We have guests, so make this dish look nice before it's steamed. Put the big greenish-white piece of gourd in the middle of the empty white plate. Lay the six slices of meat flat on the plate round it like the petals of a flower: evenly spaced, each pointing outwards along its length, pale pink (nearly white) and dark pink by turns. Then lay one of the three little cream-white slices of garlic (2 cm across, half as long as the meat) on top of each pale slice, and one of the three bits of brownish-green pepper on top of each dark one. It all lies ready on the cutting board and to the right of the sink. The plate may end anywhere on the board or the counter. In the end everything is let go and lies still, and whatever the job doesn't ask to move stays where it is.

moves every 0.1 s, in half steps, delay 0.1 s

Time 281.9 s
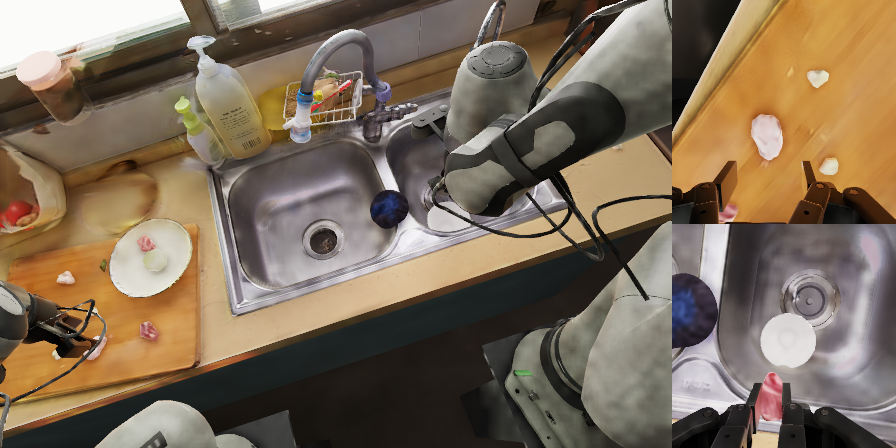C563 R534684353501600507588496547020e572532283 L353686289500600501423499564058e412533240

R373500440494462501490 L495520488498490500500
R371500448494464501490 L500506502
R370502452494464501490
R370500458496462501490
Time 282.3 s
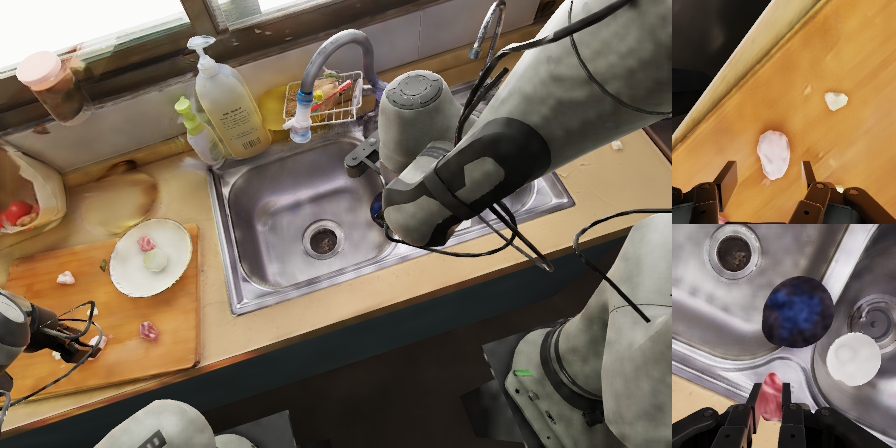C563 R507684340499600503571499570020e563533284 L352689286500600500418501557058e409534242

R369500462496462501490
R368502468496464501490
R363502471496464501490
R361502478496462501490
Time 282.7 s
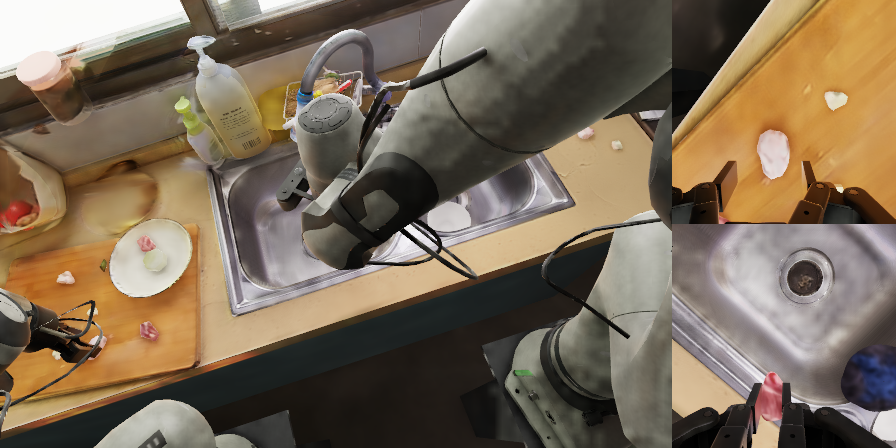C563 R479684332498600500548501587020e547536284 L352689286500600500418501557058e409534242

R361500480496462501490
R361500488497464503490
R358500490497464503490
R357502494498462501490e427552527
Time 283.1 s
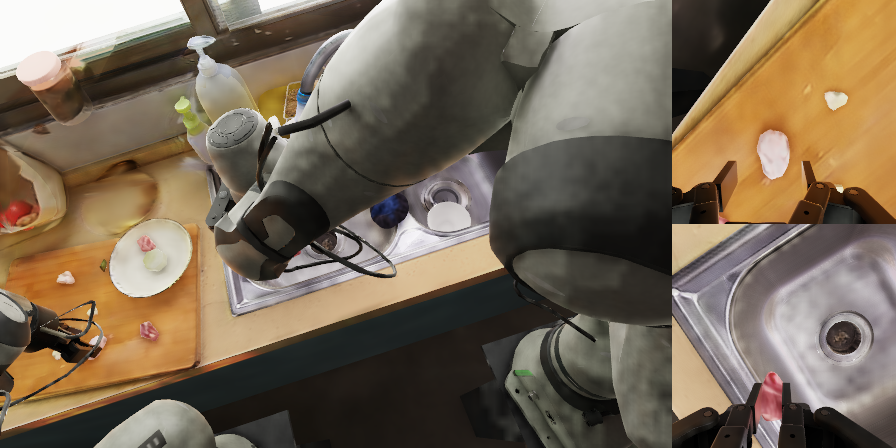C563 R450684328497600498522503598020e530543285 L352689286500600500418501557058e409534242

R354500501498462501490e426562533
R354500509498462501490
R352500509498462501490
R349502512500464502490
